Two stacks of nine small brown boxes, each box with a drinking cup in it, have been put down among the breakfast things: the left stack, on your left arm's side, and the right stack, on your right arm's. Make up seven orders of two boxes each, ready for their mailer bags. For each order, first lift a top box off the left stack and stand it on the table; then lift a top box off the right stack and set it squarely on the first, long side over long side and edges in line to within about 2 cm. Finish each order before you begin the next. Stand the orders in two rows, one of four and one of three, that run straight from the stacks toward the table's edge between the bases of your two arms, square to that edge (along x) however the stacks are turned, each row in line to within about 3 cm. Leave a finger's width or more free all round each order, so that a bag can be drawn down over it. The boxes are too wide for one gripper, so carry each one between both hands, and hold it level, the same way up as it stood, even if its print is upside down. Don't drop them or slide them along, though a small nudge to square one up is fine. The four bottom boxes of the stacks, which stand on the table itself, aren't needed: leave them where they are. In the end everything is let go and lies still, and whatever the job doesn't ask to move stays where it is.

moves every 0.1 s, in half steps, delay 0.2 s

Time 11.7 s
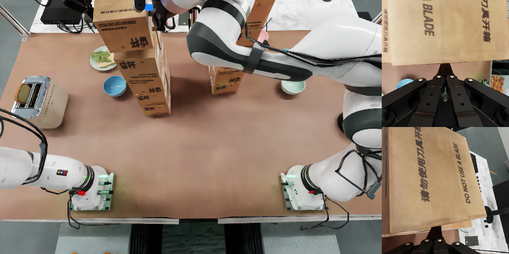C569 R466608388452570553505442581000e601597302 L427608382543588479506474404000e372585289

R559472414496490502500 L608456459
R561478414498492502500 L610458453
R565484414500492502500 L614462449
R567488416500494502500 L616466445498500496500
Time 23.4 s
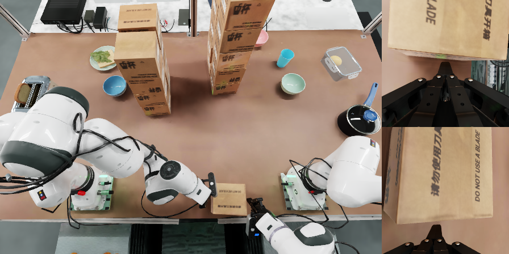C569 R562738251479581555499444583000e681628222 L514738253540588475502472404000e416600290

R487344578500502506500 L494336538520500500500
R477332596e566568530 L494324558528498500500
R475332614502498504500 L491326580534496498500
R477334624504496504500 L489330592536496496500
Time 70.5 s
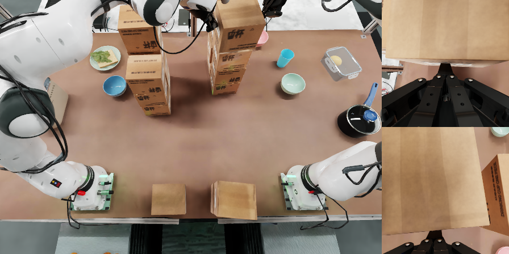C569 R560634408466594504494494600000e625589294 L520634401545584530518524405001e396595307

R445492370504506506500 L477486400506502490500
R445496370504506506500 L475488400506504490500
R447496374504506506500 L477488406508504490500
R447498374504506506500 L475488408508502490500
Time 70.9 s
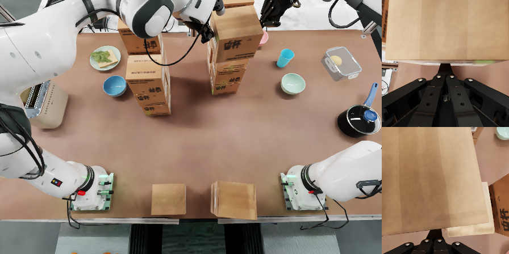C569 R555632394465594505496493600000e630586284 L516632387545585528516524404001e390590296

R447500374504508506500 L475488408508502490500
R449500378504508506500 L477488412508502490500
R449502380506506506500 L475488410506502490500
R449502382506506506500 L475488408506502492500
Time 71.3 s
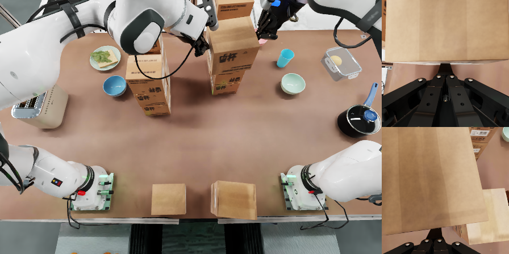C569 R550631380465594505498493600000e635586275 L511633373545585527514524404001e384586284

R449504384506506506500 L475490406506502492500
R449506384506506506500 L473490404504502494500
R449506382506506506500 L471490402504502494500
R451506386506506508500 L471490404504502494500
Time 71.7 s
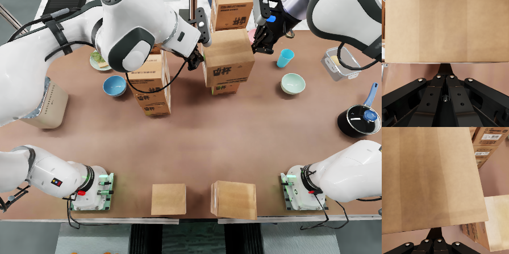C569 R545631366466594506499493600000e639586267 L505633361544586527511524404001e378585273

R451508388506504508500 L471490404504500494500
R451508388504504510500 L469492404502498494500e440512430
R451510390504504510500 L469492406502496494500e440514432
R461506416504504510500e534516458 L480488430500494492500
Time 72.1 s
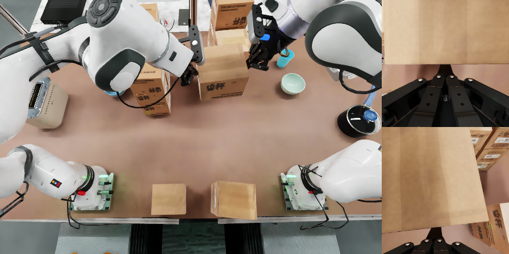C569 R540632352466594507500493600000e643588260 L500635348542587526509525404001e373586263

R461506424502504512500 L482488440500494490500
R464506430500504512500 L484488448500494490500
R464506434500504514500 L486490452500494490500
R466506438500504514500 L488488456500492490500
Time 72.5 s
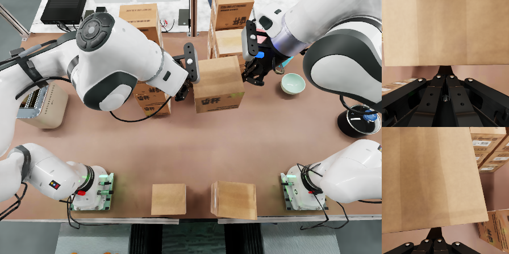C569 R536634342467594507500492600000e645589256 L496636337540588527508526404001e367587256

R468504442500504514500 L492486460500492488500
R472502446500504512500 L496484466500494488500
R474500452500504512500 L498484470500494488500
R474500454500502512500 L500484474500494488500
